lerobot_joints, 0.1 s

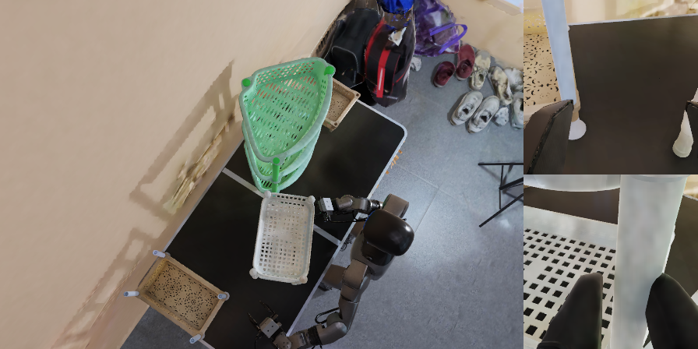R joints -2 -10 21 -40 -1 36 26, 251 14 138, 67 72 -17, 74 -68 0, 19. L joints 16 59 38 34 -53 -3 -63, 221 415 169, 95 -22 -22, -23 -97 2, 54. Camera 240 350 1669, 15 -24 -96, -84 -54 0
{"right_j1.pos": -1.8, "right_j2.pos": -10.1, "right_j3.pos": 20.8, "right_j4.pos": -40.1, "right_j5.pos": -1.1, "right_j6.pos": 35.5, "right_j7.pos": 25.6, "right_grip.pos": 23, "left_j1.pos": 16.4, "left_j2.pos": 59.0, "left_j3.pos": 38.5, "left_j4.pos": 33.5, "left_j5.pos": -53.3, "left_j6.pos": -3.4, "left_j7.pos": -63.1, "left_grip.pos": 67}

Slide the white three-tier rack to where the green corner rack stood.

{"right_j1.pos": -10.4, "right_j2.pos": -4.0, "right_j3.pos": 24.3, "right_j4.pos": -32.1, "right_j5.pos": -3.9, "right_j6.pos": 39.2, "right_j7.pos": 21.3, "right_grip.pos": 0, "left_j1.pos": 18.8, "left_j2.pos": 60.1, "left_j3.pos": 42.7, "left_j4.pos": 36.3, "left_j5.pos": -54.7, "left_j6.pos": -2.8, "left_j7.pos": -62.6, "left_grip.pos": 68}
